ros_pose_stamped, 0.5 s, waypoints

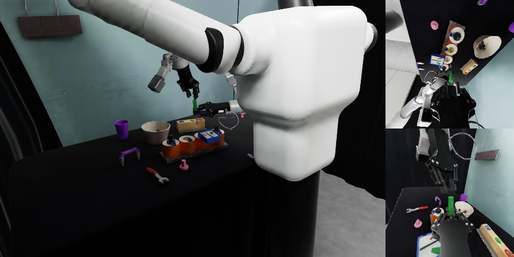R 433 20 181, 42 90 -8, 90 -40 20, 14. L 421 43 253, 20 -41 -89, 94 33 6, 30. Camera -438 532 525, 80 -46 -39, -50 -87 -1
right_pose: {position: {x: 0.4335, y: 0.0203, z: 0.1805}, orientation: {x: -0.578, y: -0.456, z: -0.605, w: 0.305}}
right_gripper: {position: 0.0144}
left_pose: {position: {x: 0.4213, y: 0.0429, z: 0.2531}, orientation: {x: 0.568, y: 0.789, z: -0.112, w: 0.208}}
left_gripper: {position: 0.0300}

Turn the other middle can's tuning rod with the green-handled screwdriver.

right_pose: {position: {x: 0.4336, y: 0.0202, z: 0.1807}, orientation: {x: -0.577, y: -0.456, z: -0.605, w: 0.305}}
right_gripper: {position: 0.0000}
left_pose: {position: {x: 0.4275, y: 0.0286, z: 0.2196}, orientation: {x: 0.569, y: 0.787, z: -0.110, w: 0.211}}
left_gripper: {position: 0.0313}
